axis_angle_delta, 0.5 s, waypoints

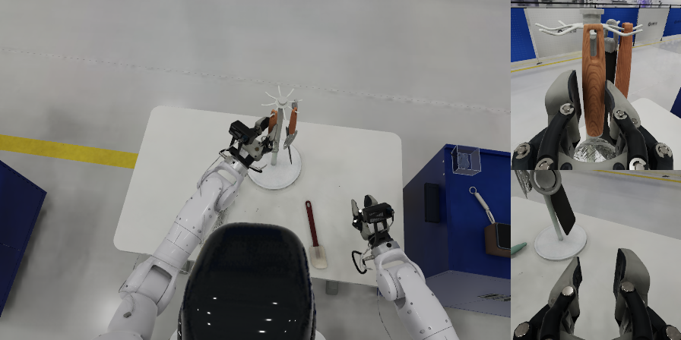R 462 -287 257, 92 34 -17, 34 -94 0, 35. L 645 -18 356, 78 -59 21, -60 -80 1, 24. Camera 78 -8 1292, 41 3 -91, 7 -100 0

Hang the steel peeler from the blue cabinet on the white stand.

right position: 0.0 0.0 0.0; gripper: 3.6
left position: 0.2 0.1 -0.3; rotation: -0.47 -0.77 -0.43 1.3; gripper: 3.7
